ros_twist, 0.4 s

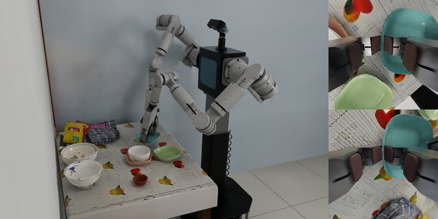R 443 -59 47, 14 34 -93, 64 69 35, 15. L 526 37 48, 13 -30 -95, -61 -77 16, 16. Camera 993 1673 881, -32 -88 -34, -94 35 0

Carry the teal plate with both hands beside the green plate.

right_twist: {linear: {x: -0.053, y: -0.005, z: -0.020}, angular: {x: -0.03, y: 0.02, z: -0.01}}
right_gripper: {position: 0.015}
left_twist: {linear: {x: -0.056, y: -0.005, z: -0.022}, angular: {x: 0.02, y: 0.00, z: -0.02}}
left_gripper: {position: 0.015}
